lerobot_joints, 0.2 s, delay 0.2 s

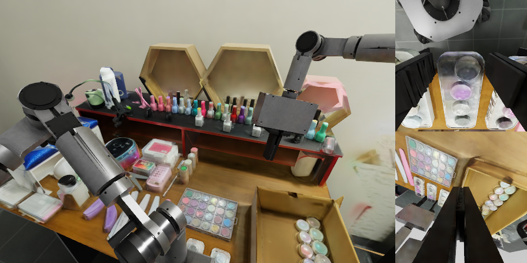R joints 33 57 -28 -55 145 89 36, 535 -203 238, -25 21 -95, 0 -98 -21, 0. L joints -27 90 15 -107 -97 58 71, 297 42 16, 1 0 -100, 32 95 0, 62. Base. Camera 120 2 580, 84 0 -54, -1 -100 0
{"right_j1.pos": 32.9, "right_j2.pos": 57.4, "right_j3.pos": -27.5, "right_j4.pos": -54.5, "right_j5.pos": 145.3, "right_j6.pos": 88.8, "right_j7.pos": 35.8, "right_grip.pos": 0, "left_j1.pos": -27.4, "left_j2.pos": 90.4, "left_j3.pos": 15.3, "left_j4.pos": -107.5, "left_j5.pos": -97.3, "left_j6.pos": 57.8, "left_j7.pos": 71.0, "left_grip.pos": 86, "forward.pos": 0.0, "left.pos": 0.0, "turn_left.pos": 0.0}

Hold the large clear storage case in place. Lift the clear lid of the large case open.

{"right_j1.pos": 32.9, "right_j2.pos": 57.4, "right_j3.pos": -27.5, "right_j4.pos": -54.5, "right_j5.pos": 145.3, "right_j6.pos": 88.8, "right_j7.pos": 35.8, "right_grip.pos": 0, "left_j1.pos": -27.4, "left_j2.pos": 90.4, "left_j3.pos": 14.9, "left_j4.pos": -107.4, "left_j5.pos": -97.5, "left_j6.pos": 58.2, "left_j7.pos": 71.0, "left_grip.pos": 84, "forward.pos": -0.1, "left.pos": 0.2, "turn_left.pos": 0.0}
